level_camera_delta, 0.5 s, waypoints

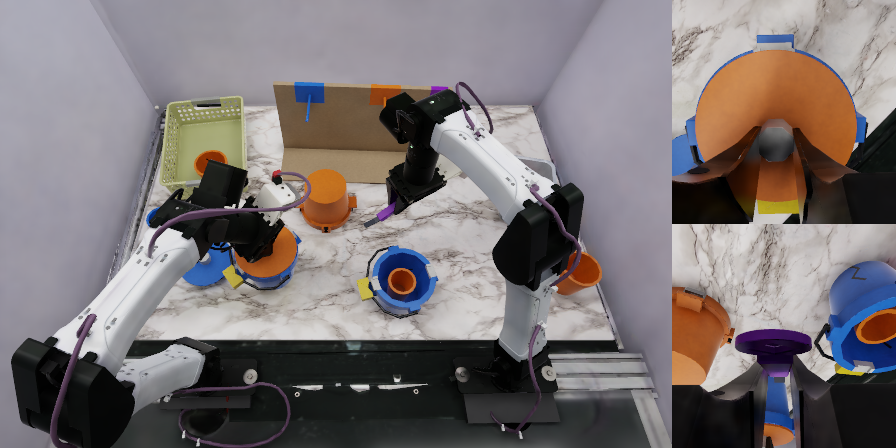R 134 681 431, 6 100 1, 43 -2 -90, 18. L -143 696 344, 45 82 35, 63 -1 -78, 26. Camera 852, 0 87 49, 100 0 0

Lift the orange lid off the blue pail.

R500500500500500500482 L574486499504524497474
